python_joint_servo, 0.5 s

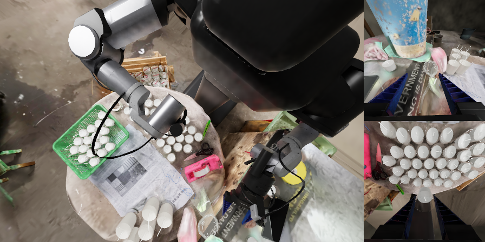R joints -78 -46 73 -119 -83 85 3, 232 -76 179, -8 0 -100, -4 -100 1, 50. L joints 22 32 -1 -138 -22 45 36, 394 373 265, 93 27 -26, 28 -96 0, 84. Camera 277 -3 869, -7 -6 -100, -65 76 0
right.servo_j([-1.361, -0.799, 1.274, -2.077, -1.449, 1.490, 0.058])
right.gripper.move(0.050)
left.servo_j([0.382, 0.558, -0.020, -2.414, -0.387, 0.787, 0.632])
left.gripper.move(0.084)

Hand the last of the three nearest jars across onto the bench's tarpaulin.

right.servo_j([-1.427, -0.710, 1.215, -1.848, -1.519, 1.543, -0.070])
right.gripper.move(0.007)
left.servo_j([0.460, 0.693, -0.073, -2.436, -0.316, 0.579, 0.643])
